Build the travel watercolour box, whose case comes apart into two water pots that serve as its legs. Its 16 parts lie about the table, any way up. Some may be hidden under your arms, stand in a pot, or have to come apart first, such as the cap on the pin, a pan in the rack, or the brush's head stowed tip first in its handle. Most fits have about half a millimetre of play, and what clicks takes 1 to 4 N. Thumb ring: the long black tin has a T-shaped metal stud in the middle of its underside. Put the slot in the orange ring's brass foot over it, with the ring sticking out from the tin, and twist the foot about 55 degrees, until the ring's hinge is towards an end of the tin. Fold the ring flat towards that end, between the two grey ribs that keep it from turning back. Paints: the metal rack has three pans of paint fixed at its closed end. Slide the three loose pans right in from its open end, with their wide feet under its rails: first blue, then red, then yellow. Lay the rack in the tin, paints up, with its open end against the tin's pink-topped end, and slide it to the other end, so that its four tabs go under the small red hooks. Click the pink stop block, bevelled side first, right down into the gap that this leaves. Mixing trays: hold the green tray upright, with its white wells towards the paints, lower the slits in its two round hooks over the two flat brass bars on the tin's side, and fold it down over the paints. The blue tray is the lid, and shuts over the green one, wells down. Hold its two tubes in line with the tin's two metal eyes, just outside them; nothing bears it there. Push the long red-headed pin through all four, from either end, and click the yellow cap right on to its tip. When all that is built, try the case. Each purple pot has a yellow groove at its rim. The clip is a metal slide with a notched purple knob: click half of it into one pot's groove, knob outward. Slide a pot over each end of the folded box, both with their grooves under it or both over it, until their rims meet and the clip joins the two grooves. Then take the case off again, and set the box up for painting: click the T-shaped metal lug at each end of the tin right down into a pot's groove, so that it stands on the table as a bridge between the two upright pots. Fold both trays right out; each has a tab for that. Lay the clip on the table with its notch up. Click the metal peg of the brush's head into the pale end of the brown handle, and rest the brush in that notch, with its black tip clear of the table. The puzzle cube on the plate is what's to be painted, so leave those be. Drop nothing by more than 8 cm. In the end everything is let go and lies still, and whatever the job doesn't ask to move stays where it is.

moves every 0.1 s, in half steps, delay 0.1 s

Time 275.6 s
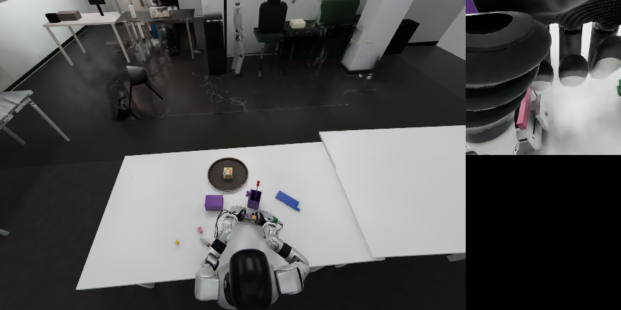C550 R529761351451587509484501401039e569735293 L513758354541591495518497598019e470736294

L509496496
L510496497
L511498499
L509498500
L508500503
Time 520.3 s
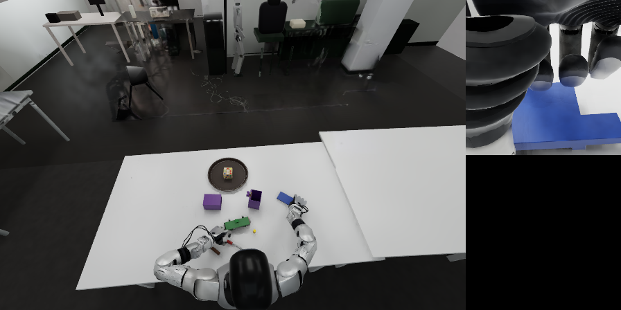C550 R584762376488596525441513421051e574712310 L489759323543588480544499590025e432706285

R495478507
R495474507
R493474508504500504490
R491480509504500504490
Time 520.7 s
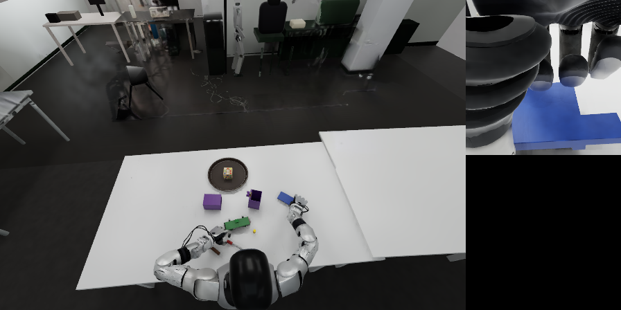C550 R584760375489596524441513421051e575711309 L489759323543588479544500590025e432706285

R491486509504500504490
R494488510504500504490
R492486511506498504490
R492486511506498504490
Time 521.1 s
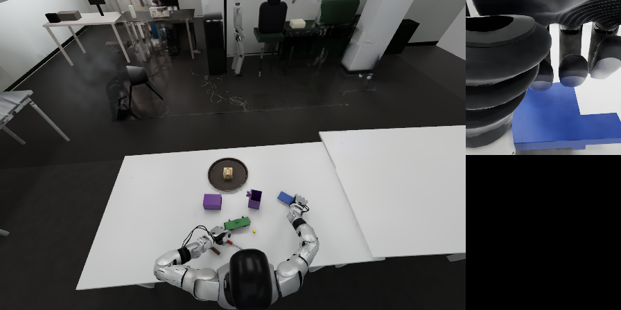C550 R584759375489596524440513421051e575710309 L489759323543588479544500590025e432706285

R492486511506498504490
R495490509
R498492505
R499494503
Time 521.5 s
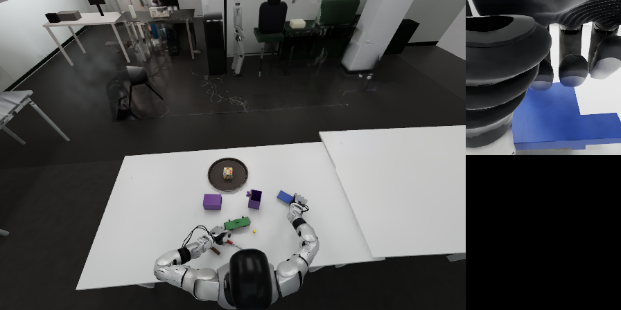C550 R583758376487596526441513420051e575710309 L489759323543588479544500590025e432706285

hold
hold
hold
hold
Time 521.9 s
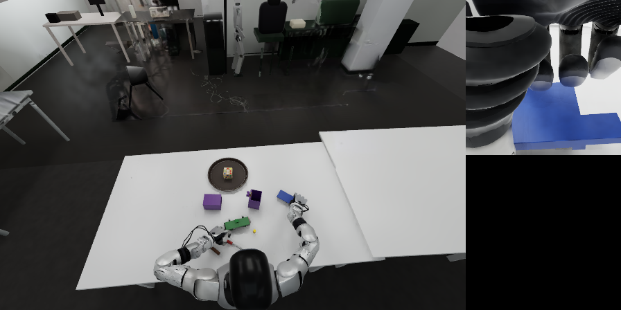C550 R583758376487596526441514420051e576710309 L489759323542588479544500590025e432707285

L505508497
L509516496502502499500
L510522497
L511522499
L511520499
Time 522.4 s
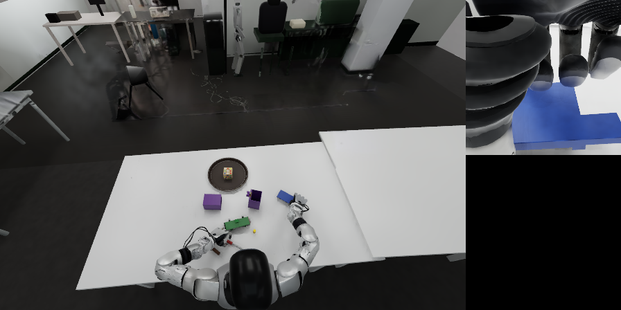C550 R583758376487596526441514420051e576710309 L491762322543587478544500590025e433708286

L508518498
L504512500
L503504501
L502500504503500501476
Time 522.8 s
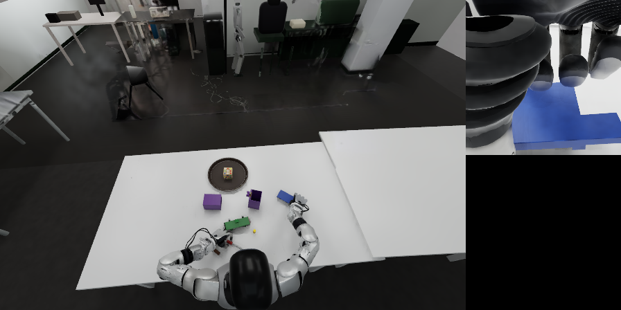C550 R583758376487596526441514420051e576710309 L492765321543588478544500590025e434711286

L503500501503500501476
L503500501503500501490
L503500501503500501490
L503500501501502502490
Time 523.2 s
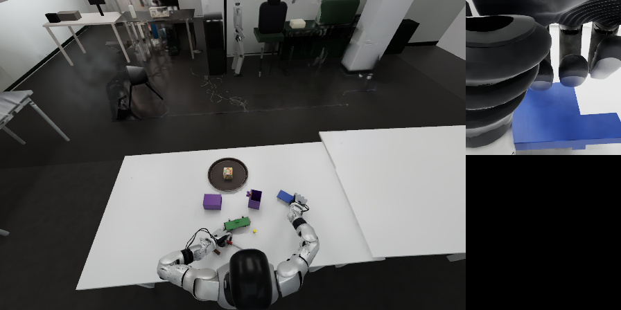C550 R583758376487596526441514420051e576710309 L492765322543588479544500590013e434711286

L500492500
L500482500
L500476500
L503472501
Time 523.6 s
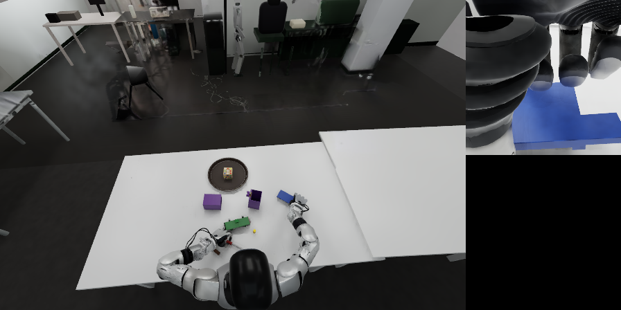C550 R583758376487596526441514420051e576710309 L492764321541589479545500589013e433710286

L505470502
L504470503
L504478503
L503486501
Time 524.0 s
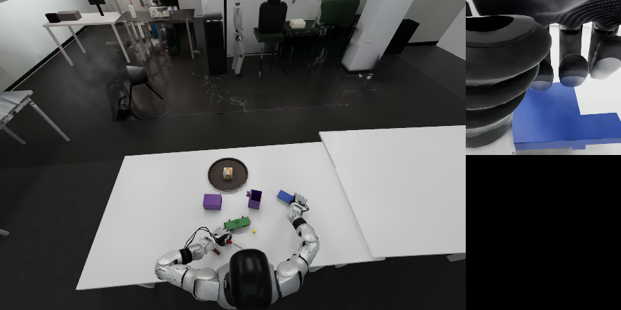C550 R583758376487596526441514420051e576710309 L492760321541589479545500589013e433708286

L503492501
L501494502
L502494504
L502494504
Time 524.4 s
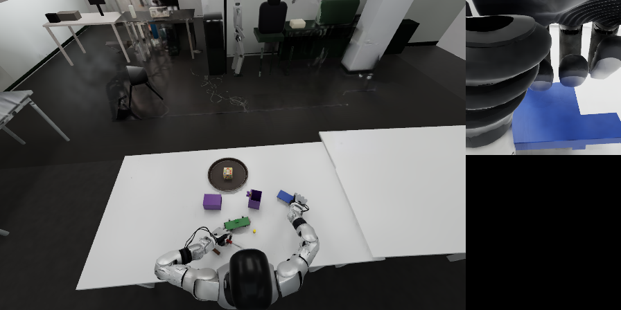C550 R583758376487596526441514420051e576710309 L492759321541589479545500589013e432707286

L503496501
hold
hold
hold
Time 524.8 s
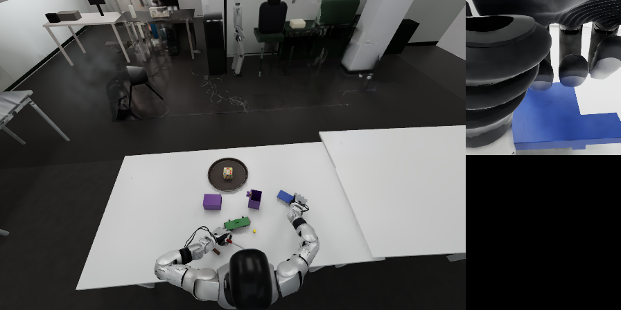C550 R583758376487596526441514420051e576709309 L492759322542588479545500589013e432707286

hold
R498484496 L489486501
R498468492500498500490 L479474499
R482464469498490501490 L474466497
R463470447496484502490 L478466495497500499490
R457480450497484504490 L483474497
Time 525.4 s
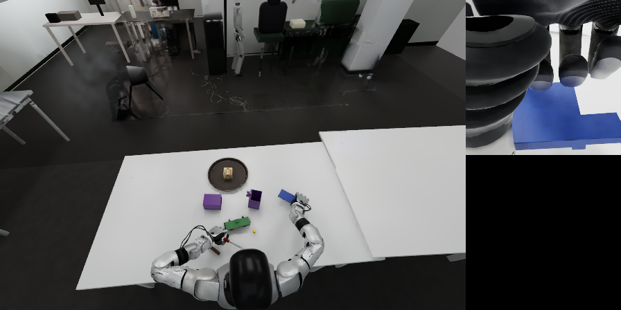C550 R583752373487596527443515419051e580706307 L488754322541589480544500590013e431702283

R446486449496482504490 L471480501495494498490
R445484447495480503490 L457484503490488498490
R441482440495476503490 L444484508488484499490
R455490458495482503490 L462490505490488498490
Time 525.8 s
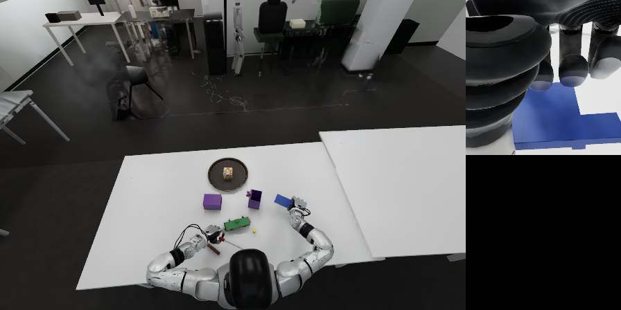C550 R576747364484596523452513413051e585701301 L482750322542588478541503591013e429697280

R449492460495482503490 L459496507490486498490
R444490459495480503490 L446500509487482500490
R434484452496476502490 L428500513485478501490
R450488467496482502490 L449500510488484499490
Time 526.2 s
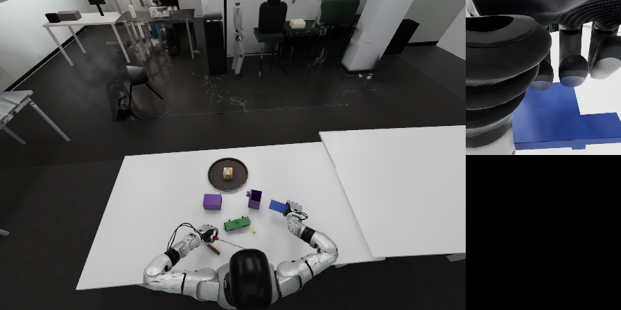C550 R567745357480596518462510408051e587698298 L473749323544586476533509594013e429693277

R447492470496482502490 L453502508488482499490
R440492469496480502490 L445506510487480500490
R426490463496474502490 L433508513483476502490
R446494473496482502490 L451506509487482502490
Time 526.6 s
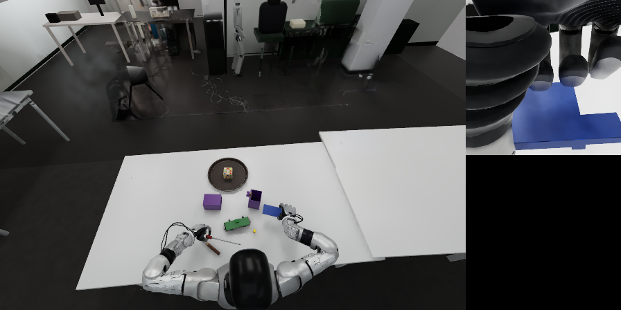C550 R557742351477596514473508404051e586697299 L465750324547584474523517596013e429692275

R447496475496482500490 L449508510487480502490
R437498476496480500490 L443508511487478502490
R421496472494474501490 L431512514485474501490
R449498478496482500490 L452510511488482499490
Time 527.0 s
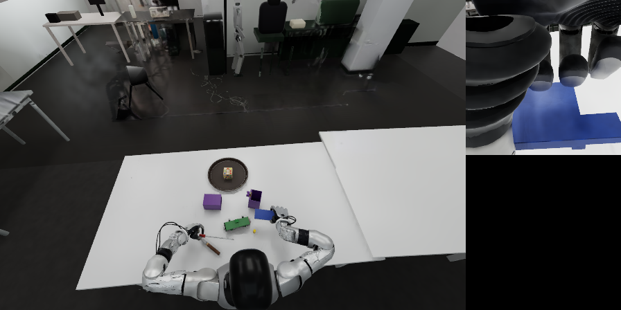C550 R546741347475596509486506401051e584699302 L457751326549583473513524596013e429692276

R449500483496484500490 L453512510488482499490
R437504485496480502490 L449512510485478501490
R420502484496476502490 L441514511483474502490
R451502491497484499490 L455510509487480502490
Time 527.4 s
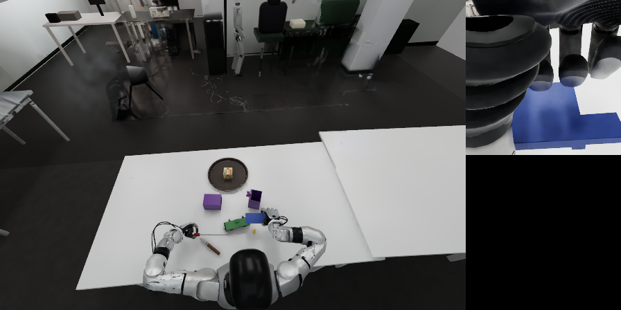C550 R534741344473596503499503400051e579701308 L449752328553580471503532595013e429694277

R448506494496484500490e466492530 L456510511489480501490
R440510501496482500490e459488534 L455512513487478502490
R424520495491478500490 L448514517485476501490
R451520495493486499490 L458510510487480502490
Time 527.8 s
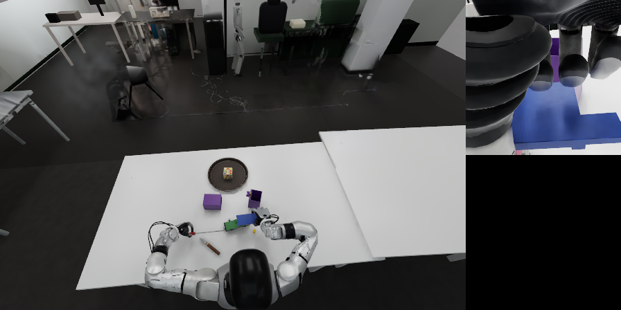C550 R523740343473596499512503401051e572700314 L443754330555578471494539592013e429696279

R460516504496490500490 L464508509490482503490
R460514513498490501490 L471506510490484503490
R456512515500488500490 L472506512490484503490
R464512513500492500490e471488514 L474506511492484502490
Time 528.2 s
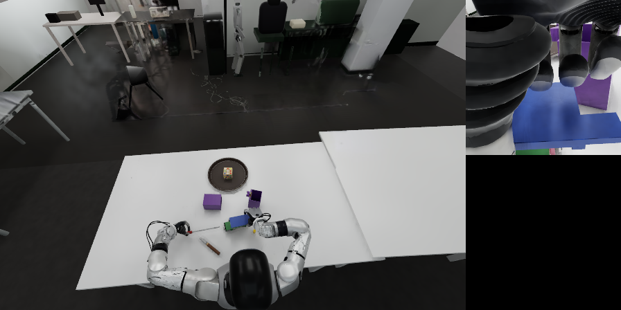C550 R514743344473596494519499402051e566700318 L439756332557576470486545588013e430698281

R470510511500492500490 L477504507494486501490
R479510504 L482502504496490502490
R487516502 L489502505496492502490
R488514504 L496502506496492502490
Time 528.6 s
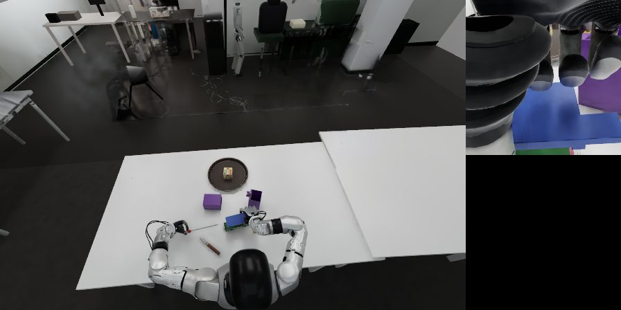C550 R510744346474596493522499403051e562699320 L437757333559575471482548586013e430698283

R485514505500496500490 L498502505496492502490
R487514504 L498502505498494501490
R487516504 L501502506498494501490
R489512505 L498500505498494501490
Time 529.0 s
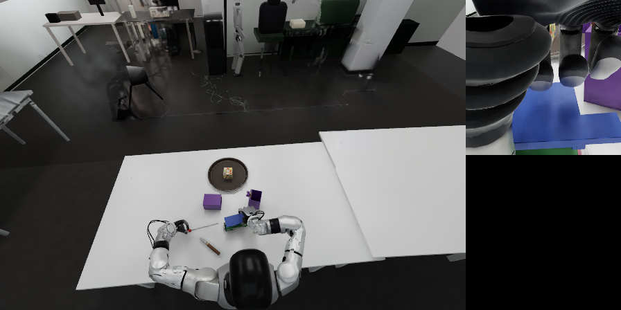C550 R508746347474596493524499403051e560699320 L438757334559575471480549585013e430699283

R494508501 L496500504
R497506499 L495502503
R496504497 L494502501
R496504497 L493500499
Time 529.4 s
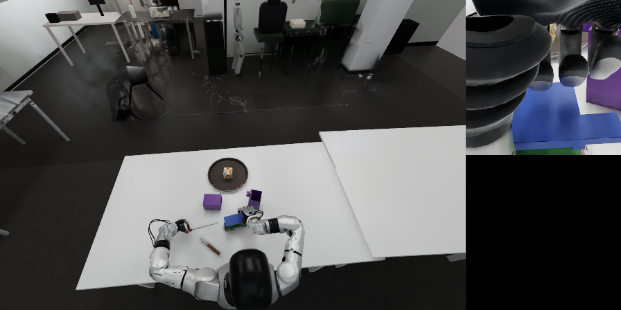C550 R508747347474596493523499403051e559700321 L438757334559575471479549585013e430699284

R496504497 L493500499
R497504499 L494500501
L494500501
L496500500
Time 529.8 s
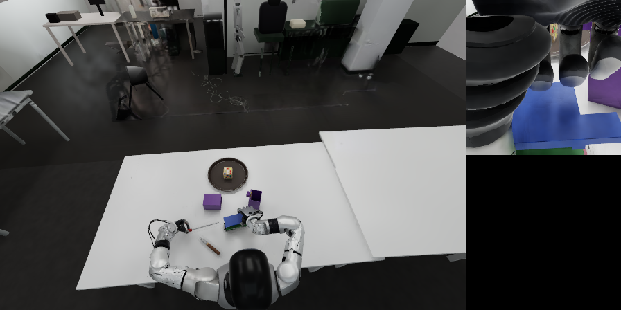C550 R507748347474596493524499403051e559700321 L438757334560575471478549584013e431699284

hold
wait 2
R502506499496500502490
R502512499494500501490
R503510501
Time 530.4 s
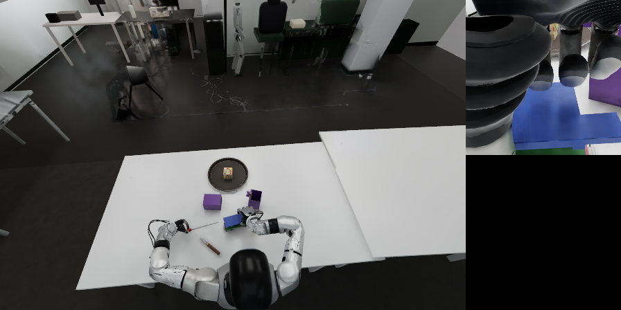C550 R507748347473596491524498403051e559700321 L438757334560575472478549584013e431699284

R503510501495500498490
R502512499493500499490
R503508501
hold
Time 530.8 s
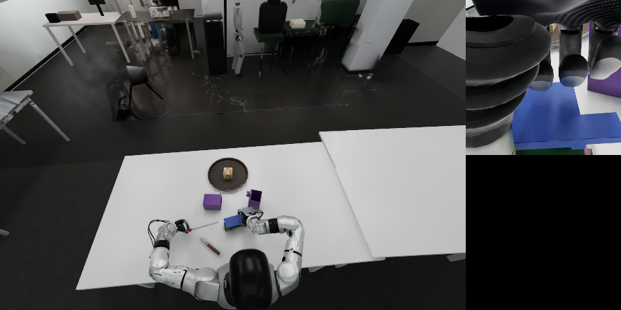C550 R508750347474596488524495403051e559701320 L438757334560575472478549584013e431699284

R502504499
R503504496
R503504496
R503502496
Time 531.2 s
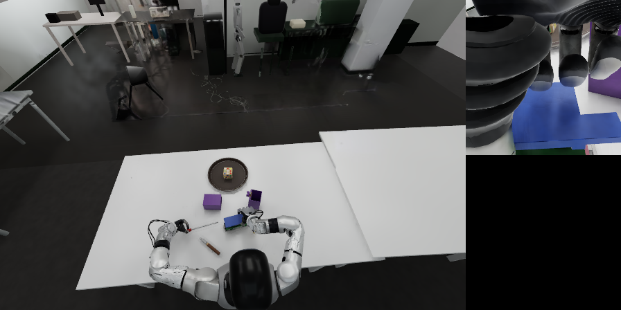C550 R507750347473596488524495403051e559701320 L438757334560575472478549584013e430699284

R504502498
R504504498
hold
R502504499
R504504498
R504506500
R506506499
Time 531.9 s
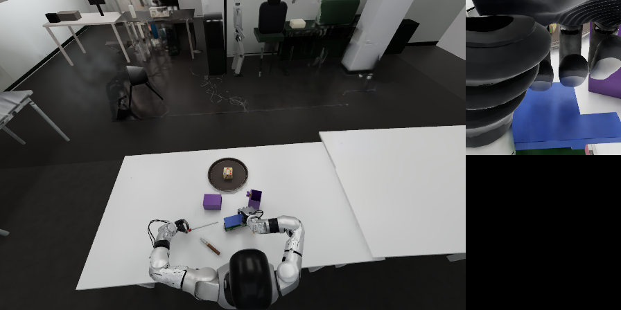C550 R507750347473595488524495403051e559701320 L438757334560575472478549584013e430699284

R506506499
R506506499
R504506500
R504506500
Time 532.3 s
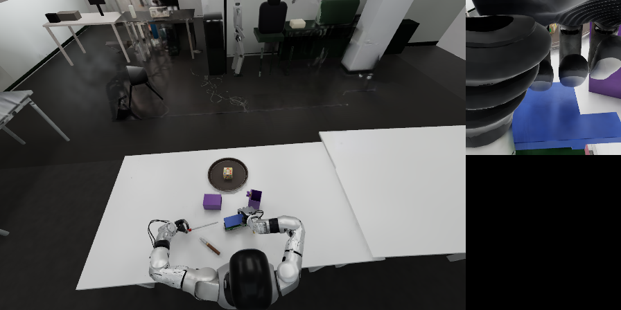C550 R508750347472595488525495403051e560701320 L438757334560575472478549584013e430699284

R504506498
R504504498
R499496503
R494490505506500504490
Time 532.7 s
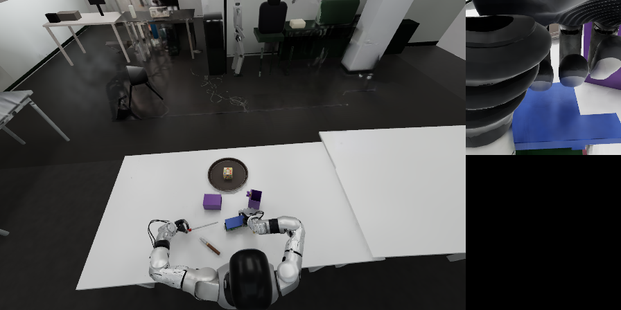C550 R509752346475596485524492403051e560701320 L438757334560575472478549584013e430699284

R494490505506500504490
R494492505
R494494501
R496494500
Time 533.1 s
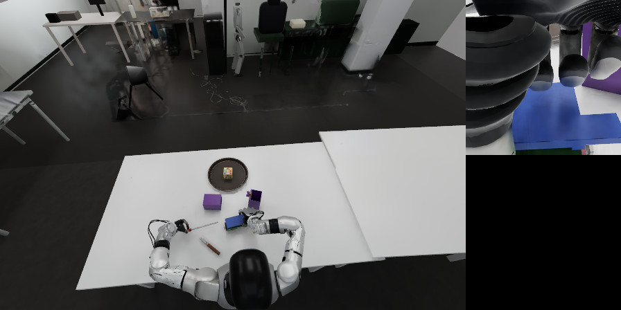C550 R509752347474596488523494403051e560701320 L438757334560575472478549584013e430699284

R496496500
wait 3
R497500499
R497504499
R498506501
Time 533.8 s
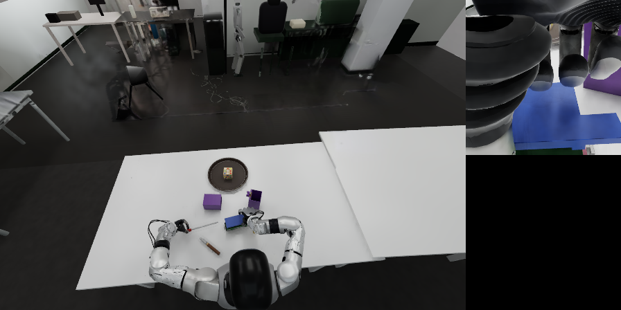C550 R509751347474596488524495403051e560701320 L438757334560575472478549584013e430699284

R500510500
R503508501
R504508500
R505506502
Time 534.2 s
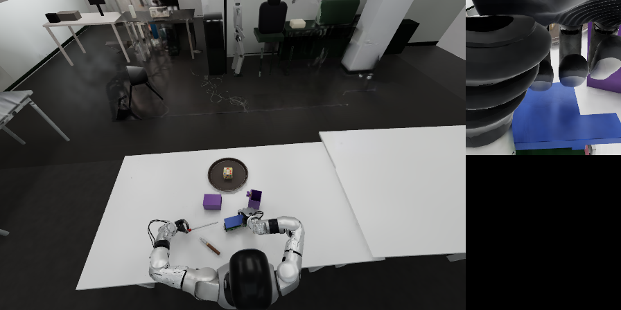C550 R508752347473595488524494403051e560702320 L438757334560575472478549584013e430699284

R505506502
R505504502
R505504502
R504504503
R504504503
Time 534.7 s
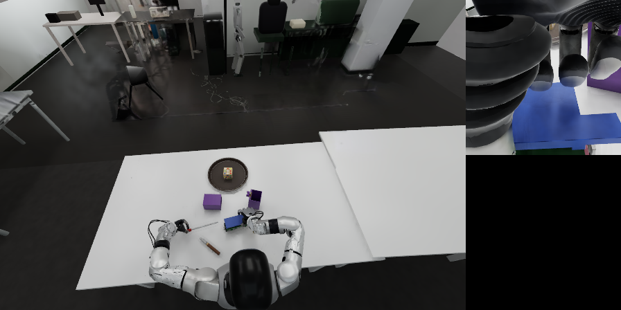C550 R508752347473596488524495403051e560702320 L438757334560575472478549584013e430699284

hold
hold
hold
R502504499498502496490
R502506499
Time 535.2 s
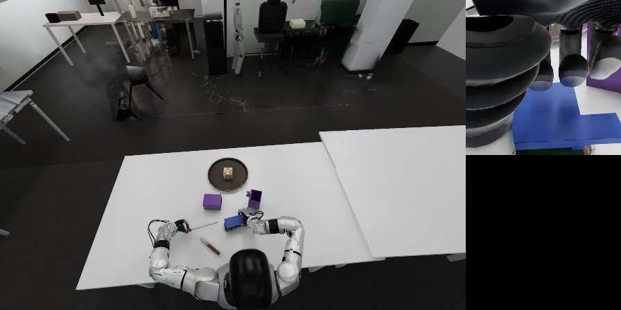C550 R508752347473596488524495403051e559702320 L438757334560575472478549584013e430699284

R501508497498502496490
R499508498498500496490
R501506497
R501506497
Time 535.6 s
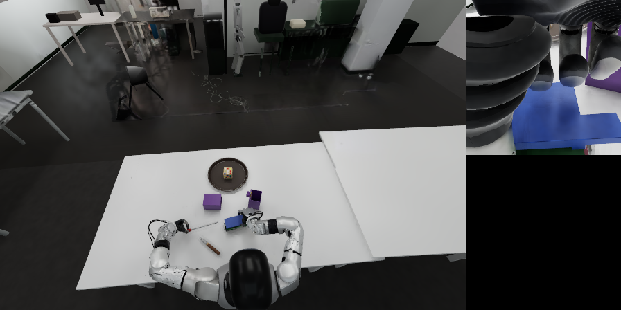C550 R508753347475596488524494403051e559702320 L438757334560575472478549584013e430699284

R500504496
R501504497
R503504496
R501504497
R501504497
R501504497
R501502497
R501502497
R501504497
R501502497
hold
R502502495 L508500503
R502502495 L517500503
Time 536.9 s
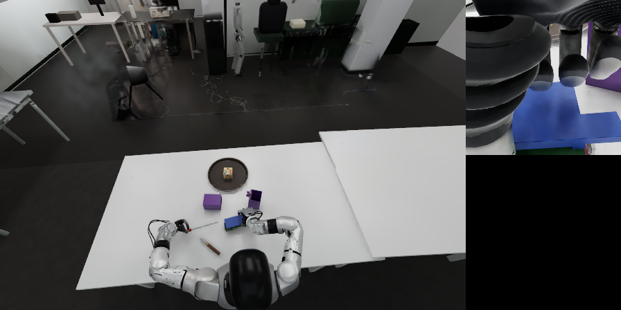C550 R508753347476596488524494403051e558702321 L438757334560575472477549584013e430699284

R502500495 L515500504
R502502495 L513498505501502497490
R503502496 L513498505
R501502497 L516498505
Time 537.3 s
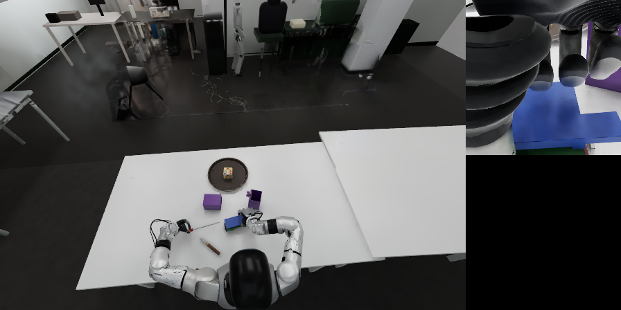C550 R508753347476596489524494403051e558702321 L440757335560575471478550584013e430698284

L519498506
L519498506
L519498506501502497490
L513500505
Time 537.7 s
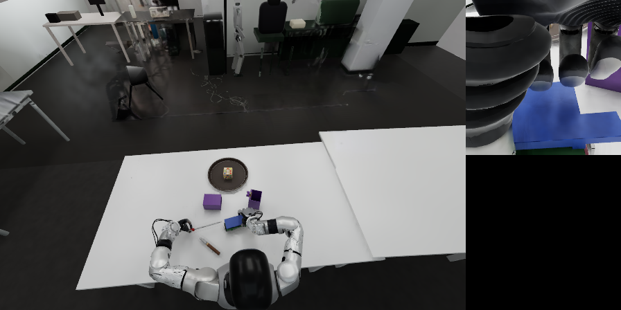C550 R508753347476596489524495403051e558702321 L442757335560575471479550584013e431698284

L507498505
L506498504
L506498504
L506498504
